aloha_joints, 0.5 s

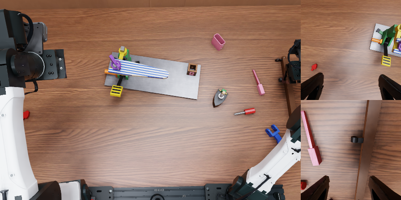R joints -32 126 111 -73 -4 -33, 374 -475 93, 5 3 -100, 3 -100 -3, 52. L joints 6 87 107 -81 2 3, 331 286 323, 48 3 -88, 6 -100 0, 69. Camera 27 32 912, 33 -1 -95, -2 -100 0
[0.112, 1.517, 1.867, -1.419, 0.026, 0.050, 0.74, -0.552, 2.202, 1.933, -1.280, -0.064, -0.582, 0.56]

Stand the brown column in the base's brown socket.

[0.112, 1.517, 1.867, -1.419, 0.026, 0.050, 0.75, -0.580, 2.288, 2.020, -1.299, -0.026, -0.544, 0.55]
